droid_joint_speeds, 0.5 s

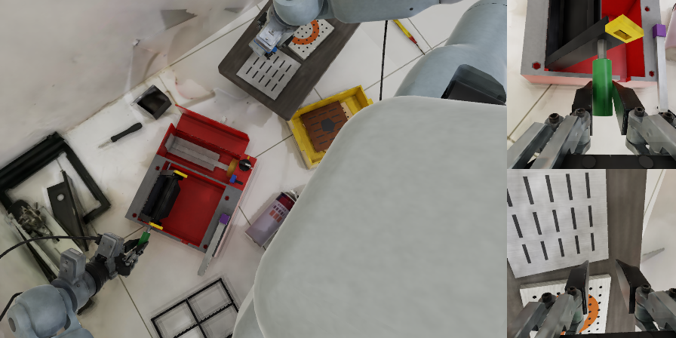R joints -68 15 8 108 -18 -31 -52, 370 -439 228, 27 -11 -96, 96 -9 28, 28. L joints 51 -46 -2 -87 2 23 75, 358 163 183, -10 -59 -80, -96 -16 23, 19. Camera 113 39 1200, 11 -17 -98, -85 -53 0

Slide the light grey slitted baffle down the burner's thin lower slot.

[-0.19, 0.06, 0.04, 0.17, -0.17, -0.11, 0.35, 0.73, 0.00, 0.00, 0.00, 0.00, 0.00, 0.00, 0.00, 1.00]
